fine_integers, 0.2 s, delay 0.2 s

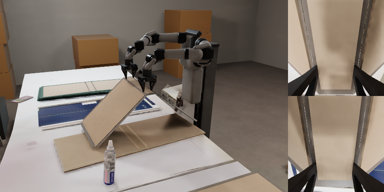R 495 1 327, -3 0 -100, 100 7 -3, 50. L 471 280 318, -1 0 -100, -100 -8 1, 50. Camera 1024 1688 829, -33 -88 -34, -94 35 0
49470,124,32681,-21241,-22878,284,5029,47071,27992,31838,23016,-21262,-95,5029

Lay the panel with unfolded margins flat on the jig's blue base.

49897,-4937,33317,-21380,-23017,5,3564,47613,22722,33248,23192,-21390,66,3599
